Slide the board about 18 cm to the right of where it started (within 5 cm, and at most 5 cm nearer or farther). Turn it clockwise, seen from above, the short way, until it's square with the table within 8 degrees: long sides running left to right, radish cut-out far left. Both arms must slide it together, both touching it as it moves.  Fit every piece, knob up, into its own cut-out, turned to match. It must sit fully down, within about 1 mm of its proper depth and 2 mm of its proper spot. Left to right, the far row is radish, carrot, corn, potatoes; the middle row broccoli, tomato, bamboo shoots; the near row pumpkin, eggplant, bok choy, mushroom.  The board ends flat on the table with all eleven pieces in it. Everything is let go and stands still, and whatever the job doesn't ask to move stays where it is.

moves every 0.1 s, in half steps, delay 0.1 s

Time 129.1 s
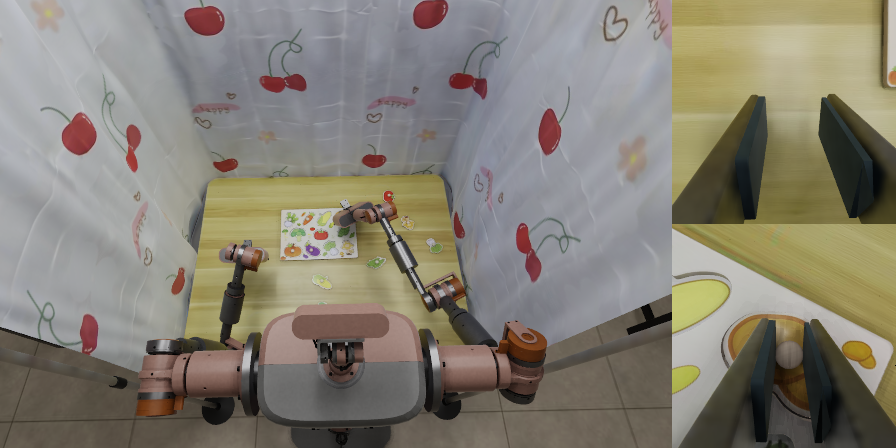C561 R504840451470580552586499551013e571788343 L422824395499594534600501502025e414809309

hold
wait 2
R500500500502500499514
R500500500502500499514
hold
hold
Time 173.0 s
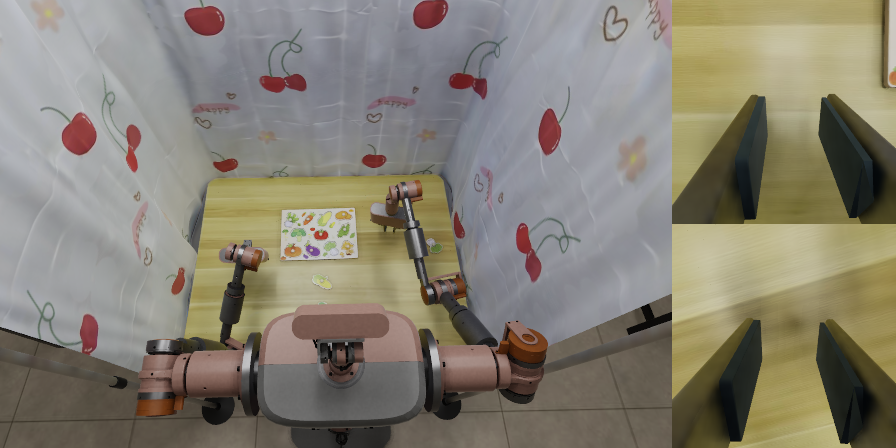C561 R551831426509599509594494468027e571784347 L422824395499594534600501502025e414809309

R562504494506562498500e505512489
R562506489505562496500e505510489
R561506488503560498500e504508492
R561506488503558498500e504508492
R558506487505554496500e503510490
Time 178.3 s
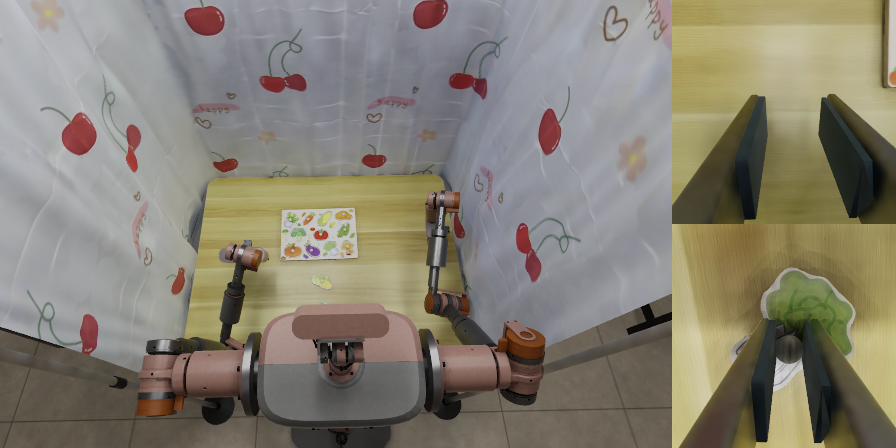C561 R590836417522597499494500400012e574790341 L422824395499594534600501502025e414809309

R446492527501460504500e498494507
R437490529501454504500e496494508
R428490530502448506500e496494508
R420490529502442506500e496494508
R415490525501436504500e496492508
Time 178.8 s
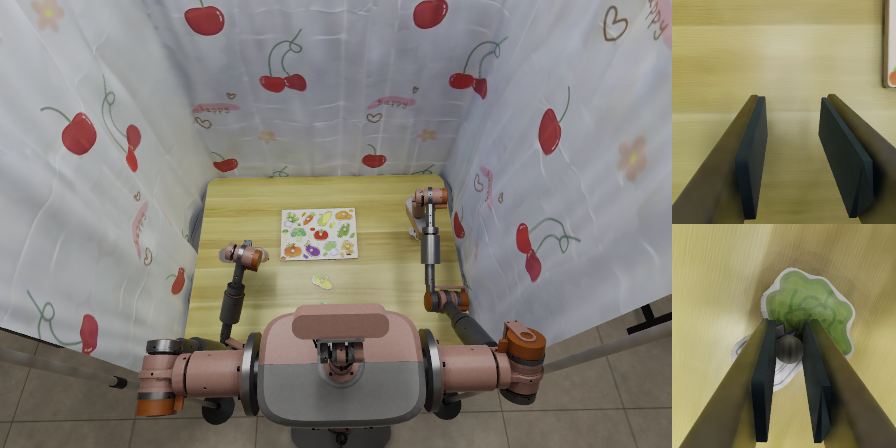C561 R574834425516598508537502407012e573789343 L422824395499594534600501502025e414809309

R411490523502432503500e495490511
R405490520502430503500e495490511
R401490513502428503500e497490512
R400492509501428502500e497488512
R400494502503426500500e495488514
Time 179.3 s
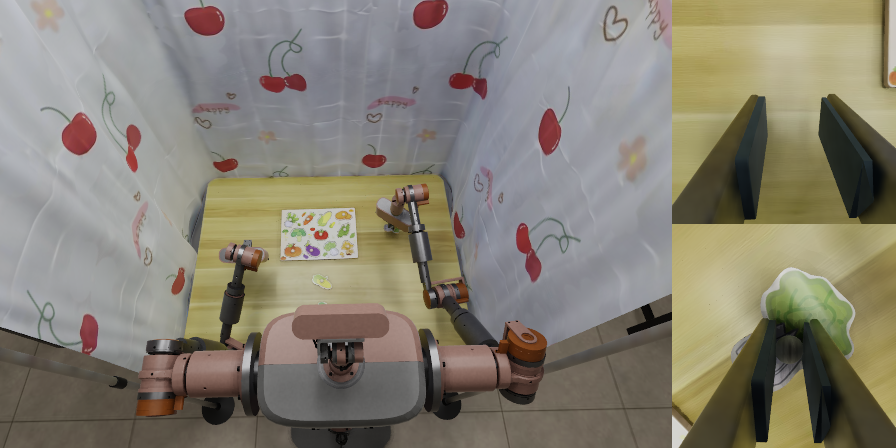C561 R549831430504599517586505449012e573786345 L422824395499594534600501502025e414809309

R402496495503424500500e495490511
R406500490503424500500e497488512
R409502485503426500500e497488512
R414502481502428499500e497488512
R421504476503430498500e497488512
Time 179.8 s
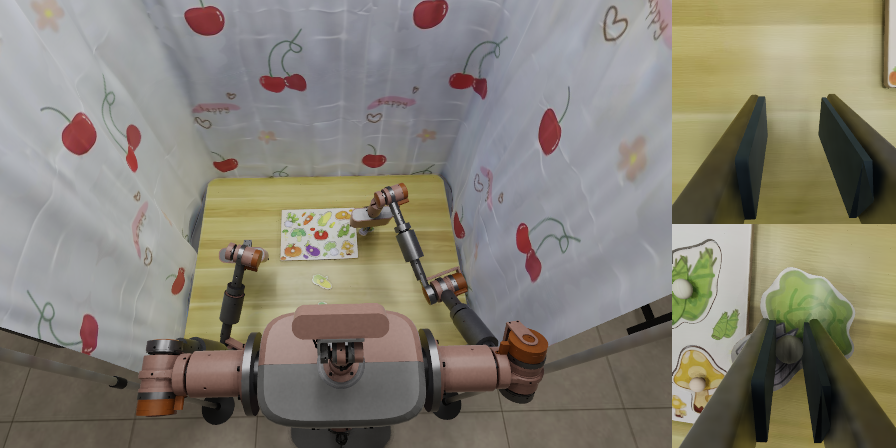C561 R524831427491598517598506519012e572784348 L422824395499594534600501502025e414809309

R428506476504434499500e498490511
R433510472503436500500e498490511
R440510472503440500500e498490511
R448510473503444500500e498490511
R455510473503446500500e500490510
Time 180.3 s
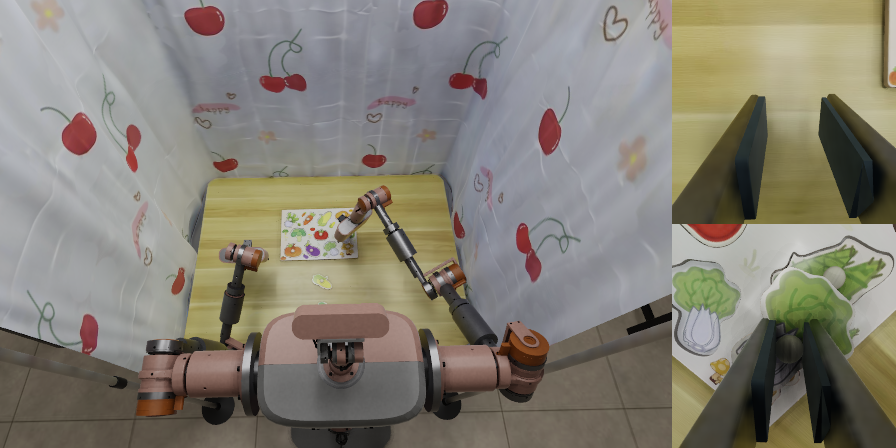C561 R506833420482598512569504573012e571781351 L422824395499594534600501502025e414809309

R461512474503452500500e499490508
R465510476503458500500e499492508
R472510478503462500500e499492508
R477508482503466500500e498492507
R482506486503472500500e499492506
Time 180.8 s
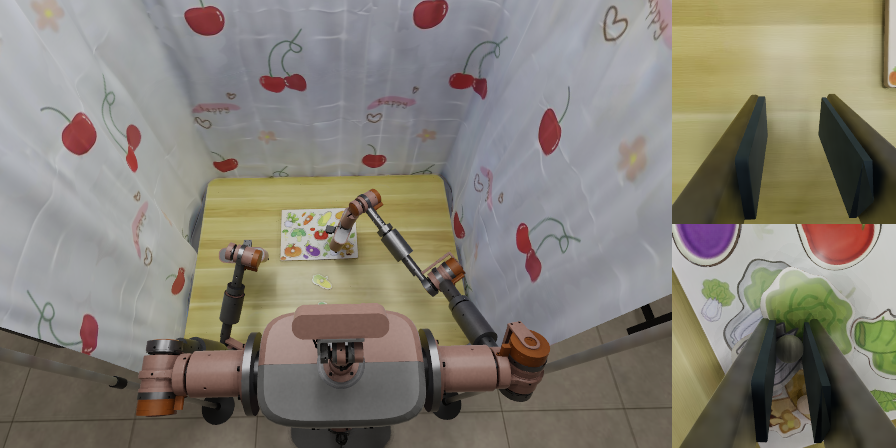C561 R496835414477597506532501595012e571778353 L422824395499594534600501502025e414809309

R486506488500480500500e499494506
R491506492500486500500e498496504
R495502496500492500500e500498503
Re500500500
hold
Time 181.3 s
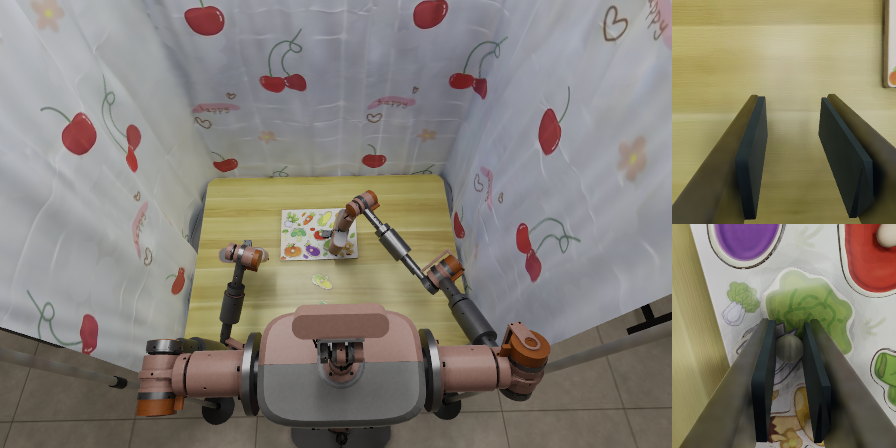C561 R493837412476597503518501598012e571777354 L422824395499594534600501502025e414809309

hold
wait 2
R500508500e499502498
R498520501e496500498
R498522501e493498500
R500512500e496496501
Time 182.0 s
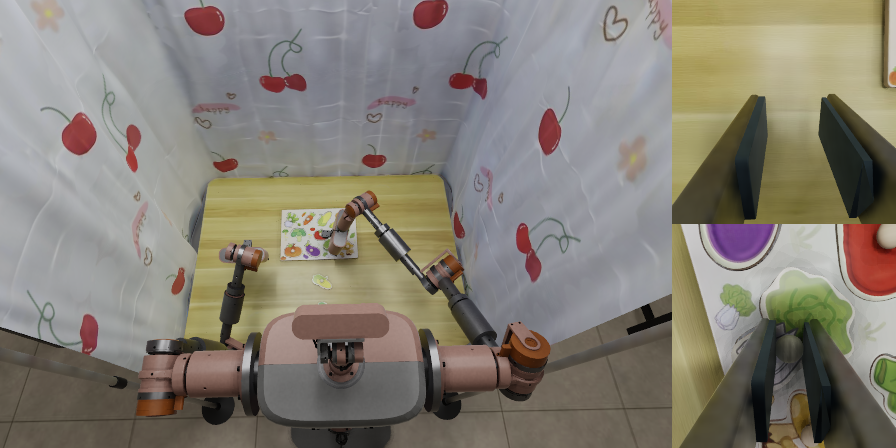C561 R493838412476597504518501598012e570777354 L422824395499594534600501502025e414809309

hold
hold
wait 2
R500504500499500498500e496496501
R500510497e496500498
R502512496e499504496
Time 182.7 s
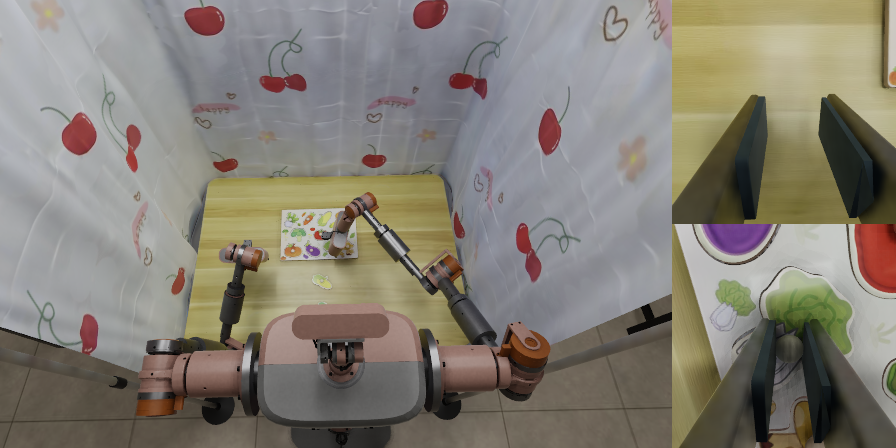C561 R493840412477597503518501598012e570777354 L422824395499594534600501502025e414809309

R500506497e500502497
hold
hold
hold
hold
R500500500500500500514
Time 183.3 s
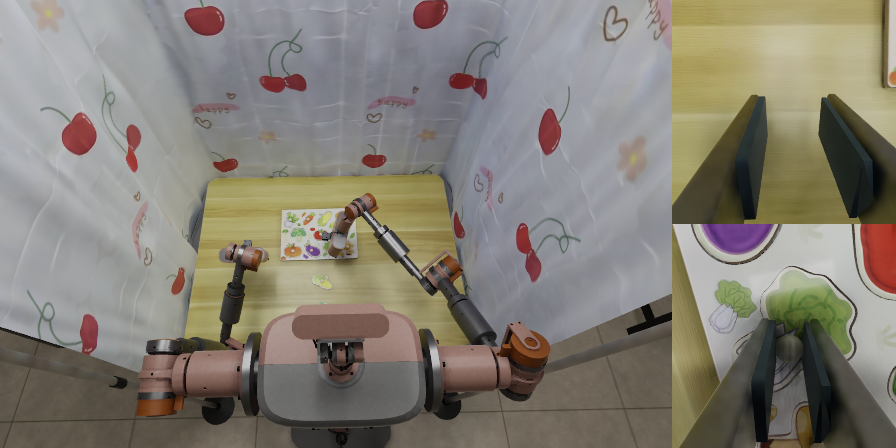C561 R493841412477597503518501598012e570778354 L422824395499594534600501502025e414809309

R500500500500500500514
R500500500500500500505
hold
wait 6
R500486500e500496503
R501462502e502490509
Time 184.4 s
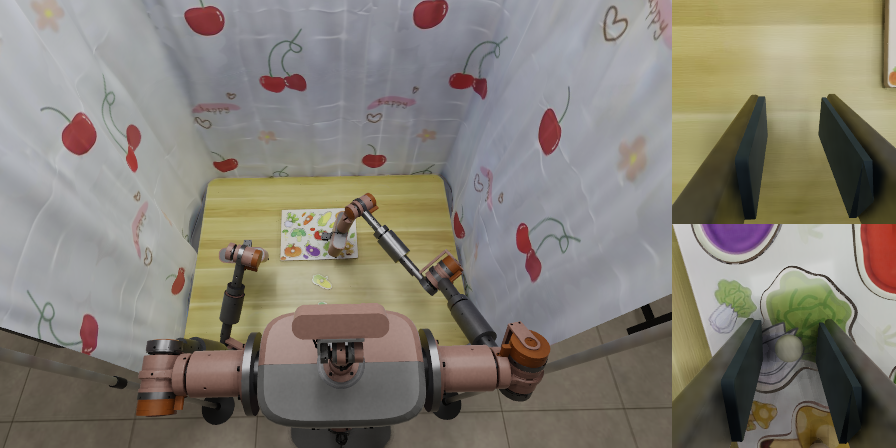C561 R493841411477597503518501598026e570777354 L422824395499594534600501502025e414809309

R501458502e503488510
R500476503e502494506
R500494500
hold
hold
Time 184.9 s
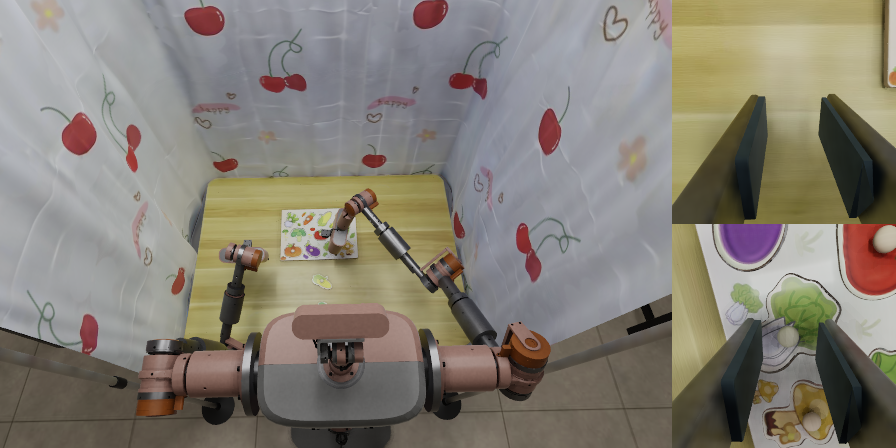C561 R493835412477597503517501598026e570777354 L422824395499594534600501502025e414809309

hold
R500500497500504500500e499504496
R502496493500512500500e499516486
R508490487503524500500e502532472
R518484487505540504500e505548456
R536478491508552504500e507558442
R562474497509566506500e505562432
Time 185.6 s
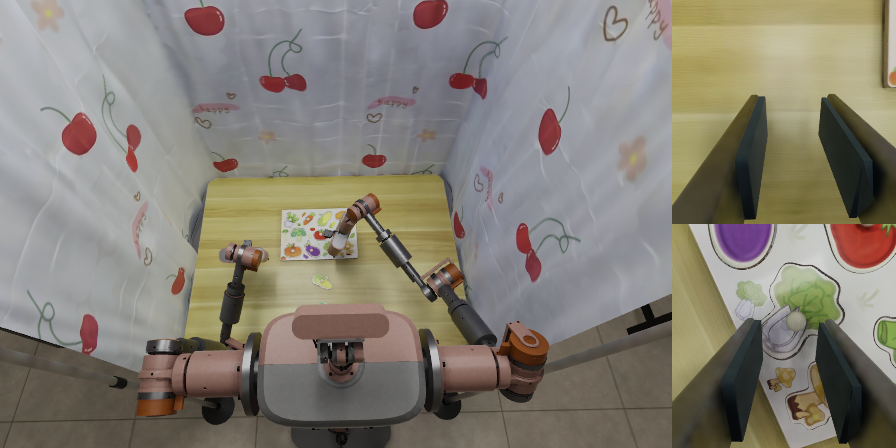C561 R496832410478597511540499592026e571783348 L422824395499594534600501502025e414809309

R588472502508578507500e507562425
R617474504506586508500e508558422
R638478498506588508500e506552421
R646484490506586505500e507544425
R641488483505576504500e507534435
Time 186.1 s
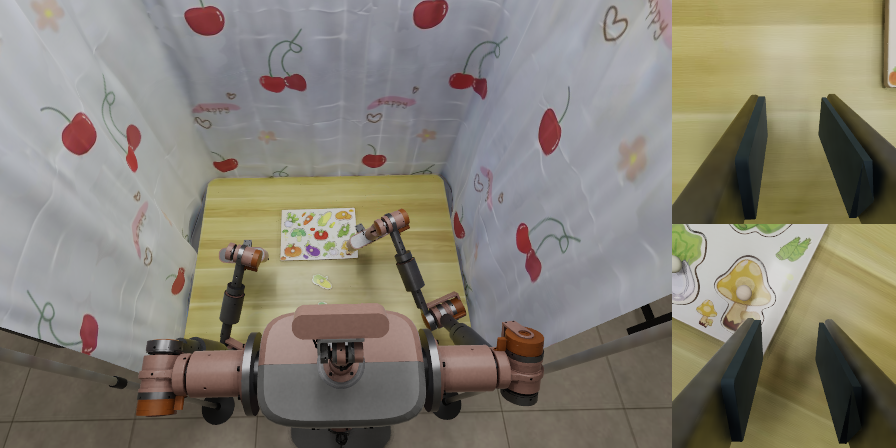C561 R524826410488595531592499539026e572797330 L422824395499594534600501502025e414809309

R613492479502560503500e505524449
R571498485501538502500e502514469
R530500493501514502500e502506486
R508500497
hold
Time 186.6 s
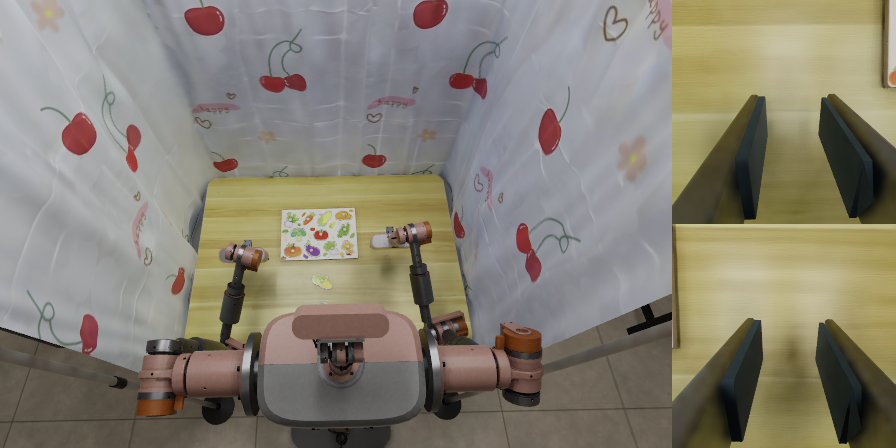C561 R545825407499594535600500502026e573802321 L422824395499594534600501502025e414809309

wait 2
L504502499500504500500e500500500
L516504498498512501500e500500500
L532506496497524502500e501500504
L547508493496536501500e501498504
L559510489494546502500e502498506
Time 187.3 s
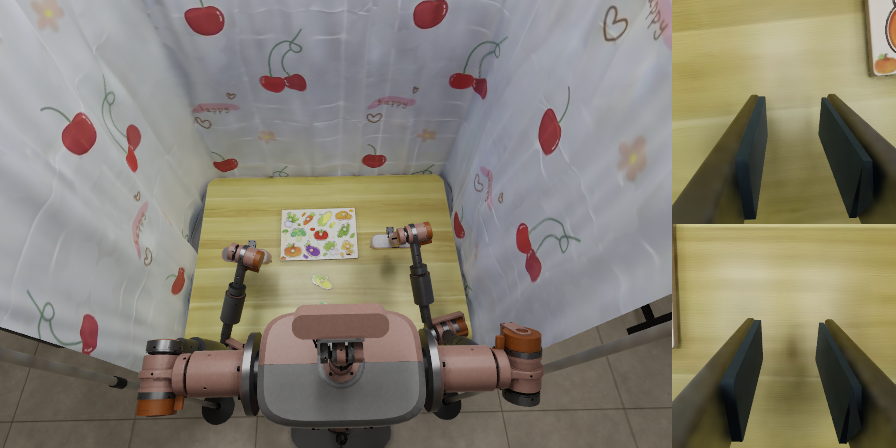C561 R545825407499594535600501502026e573802320 L427825394502594533599501489025e414809309

L570514484494556502500e500498507
L581514478494564502500e500498507
L585514470494568502500e502498509
L587514463496574501500e503496510
L588516458496578501500e503496510
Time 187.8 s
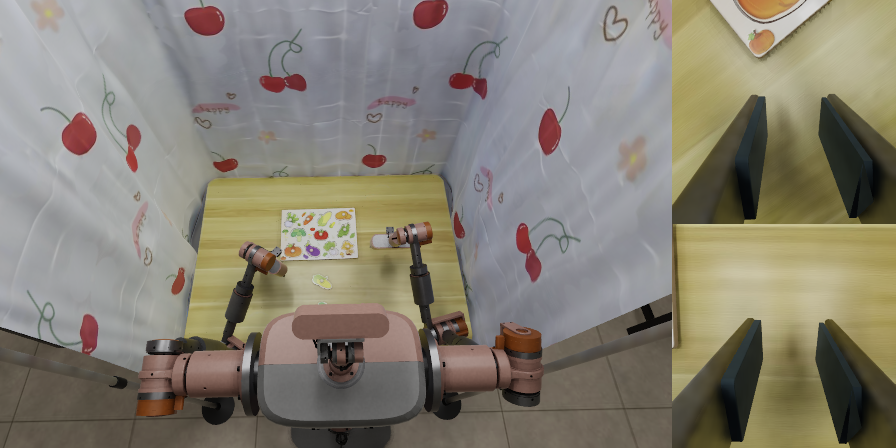C561 R545825407499594535600501502026e573802320 L447829388517596522576502436025e414808311

L586514452494580499500e504496512
L581512445496580498500e503496510
L577512439496580495500e502498509
L570512436498578494500e502498509
L563510437498574494500e502498509
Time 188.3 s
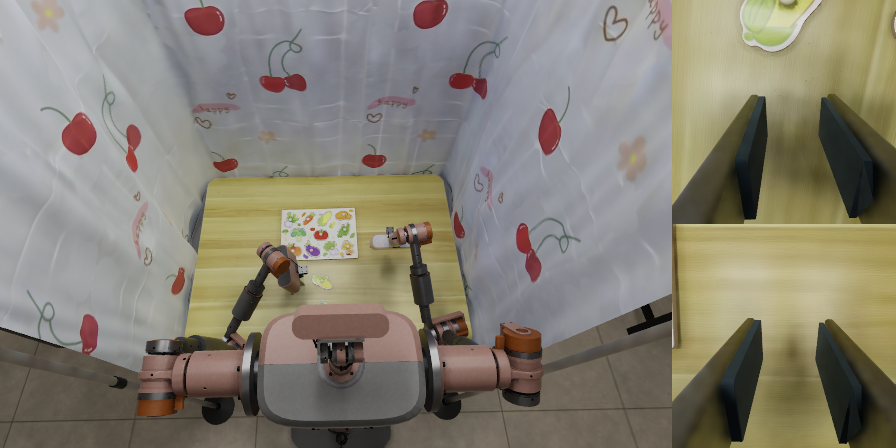C561 R545825407499594535600501502026e573802320 L468832374528596502511499401025e415807313

L555508437497568492500e502496509
L547506438498562491500e500498507
L536506444498556491500e502498506
L529504452498548494500e502498506
L523502461498538494500e502498506
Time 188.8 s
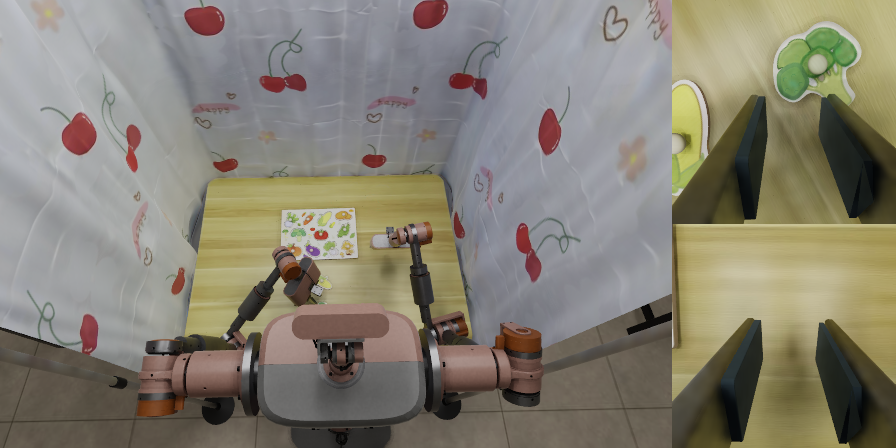C561 R545825407499594535600501502026e573802320 L481834358530594483452499412025e416806315

L516502471498528494500e501498504
L508502484498514497500e500500503
L504500495e500500500
hold
hold
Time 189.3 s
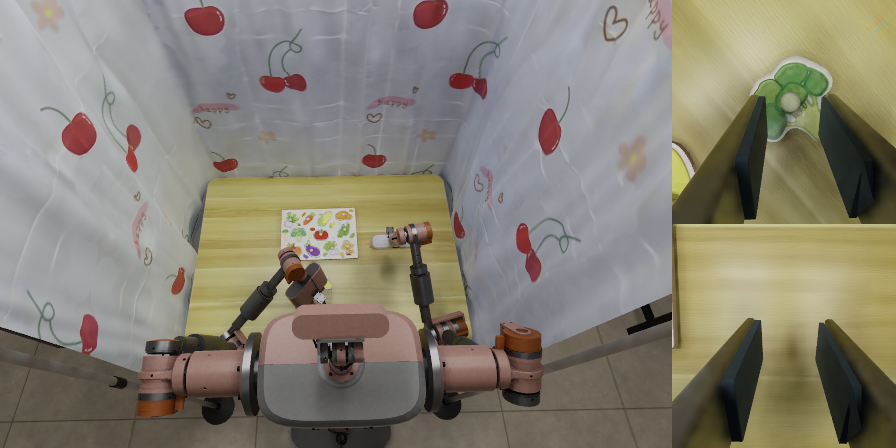C561 R545825407499594535600501502026e573802320 L484835353530593476438500421025e416806316

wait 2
L506516495e500504490
L518546487e503510473
L519552486e502512469
L507528490e501506482
L502506496
hold
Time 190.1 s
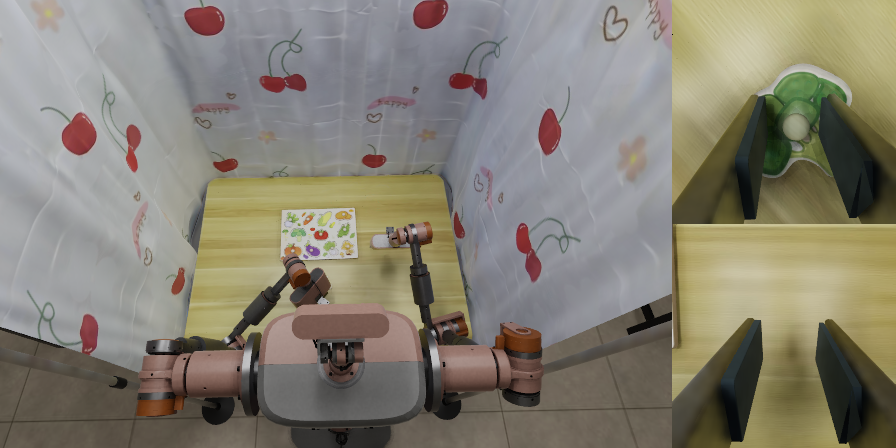C561 R545825407499594535600501502026e573802320 L486842351529593477438500422025e416807312

hold
hold
L500500500502500499483
L500500500502500499483
L500500500500500500495
hold
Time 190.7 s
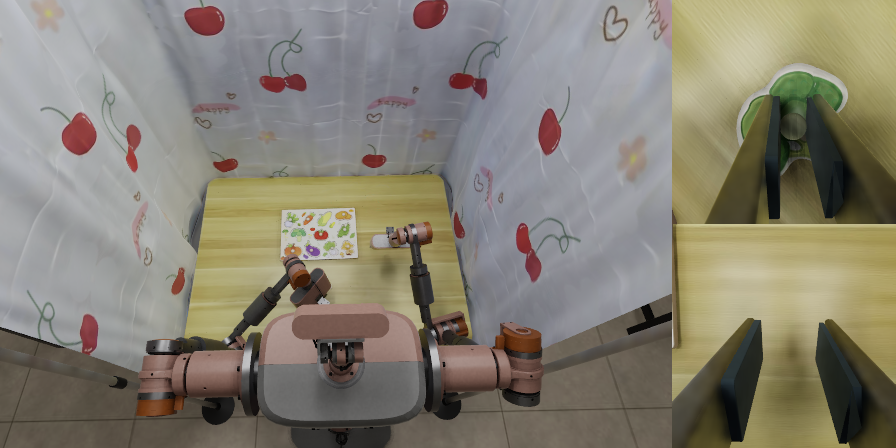C561 R545825407499594535600501502026e573802320 L487842351530593477438501422012e417807313

hold
hold
L498500501500500500505
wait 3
L504470502e513494511
L507402502e539482533
L503356500e555470549
L501380502e547472540
L501444502e523486518
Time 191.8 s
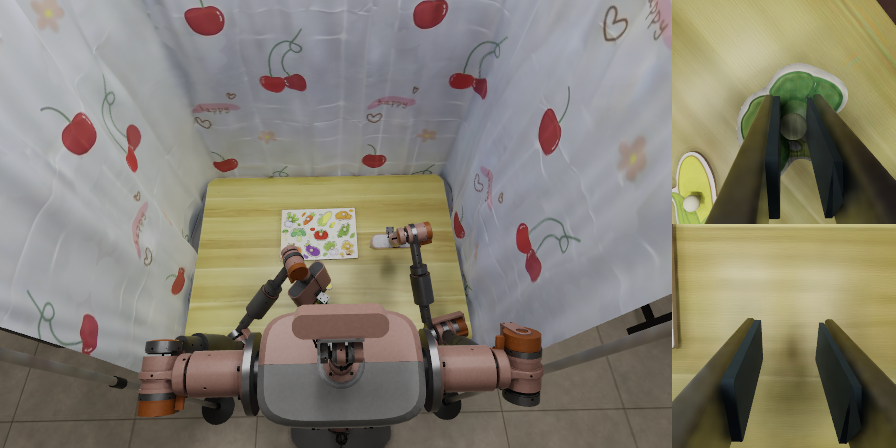C561 R545825407499594535600501502026e573802320 L487826350528593476438499422012e423805317

L501486502
hold
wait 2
L500504507500494500500e498500501
L501510529500482503500e495498506
L501518556498466504500e491496514
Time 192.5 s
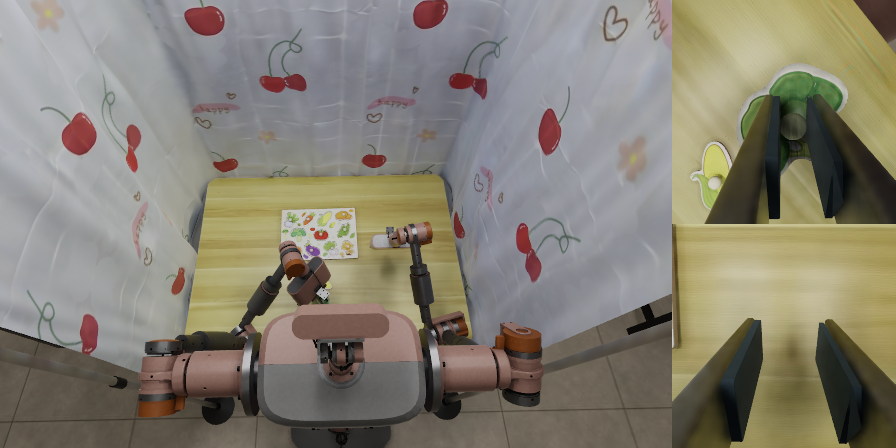C561 R545825407499594535600501502026e573802320 L487819352530593478440500420012e425802321

L499526583498450507500e487494519
L490532609498436507500e483492525
L480536629499428506500e480490527
L468538642500422507500e477488529
L456538649502420506500e476486532
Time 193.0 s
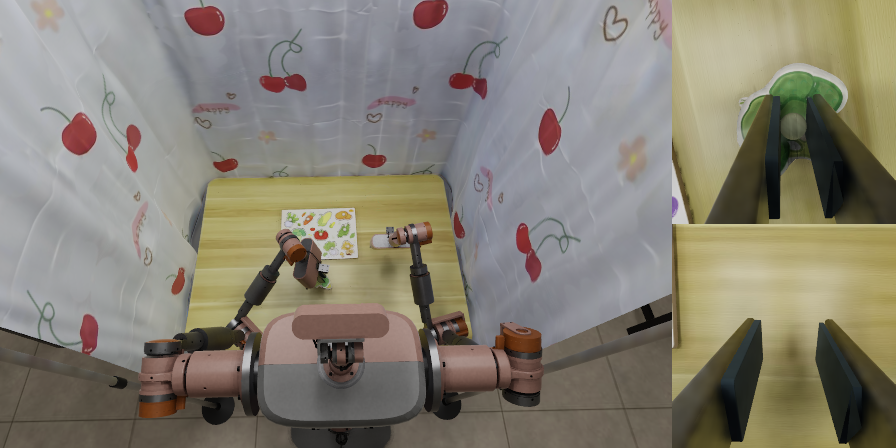C561 R545825407499594535600501502026e573802320 L485827378534594494492496400012e422801326

L442536651504422502500e477486529
L433530646504424499500e478486528
L429524636504430499500e481484529
L430520618506440498500e482484526
L437514596506450498500e484488519
